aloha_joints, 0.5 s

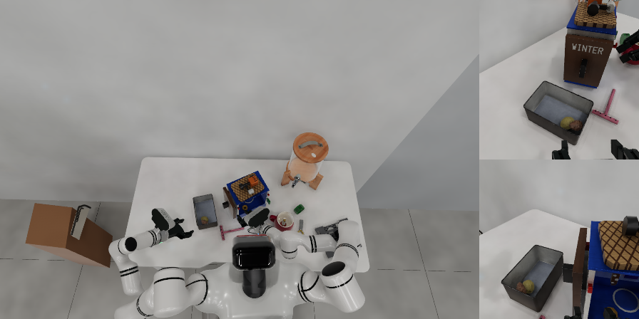R joints 36 99 -157 -114 -6 59 73, 337 17 147, 58 46 -67, 57 -82 -6, 34. L joints 10 -101 69 105 -72 -88 60, 285 268 160, 42 -49 -77, -76 -66 0, 62. Camera -93 44 1396, 50 -1 -87, -3 -100 0
[0.170, -1.762, 1.212, 1.832, -1.259, -1.538, 1.049, 1.00, 0.623, 1.723, -2.746, -1.985, -0.111, 1.025, 1.278, 0.55]

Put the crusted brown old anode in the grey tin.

[0.170, -1.762, 1.212, 1.832, -1.259, -1.538, 1.049, 1.00, 0.250, 1.834, -2.658, -1.636, -0.781, 0.573, 1.442, 0.55]
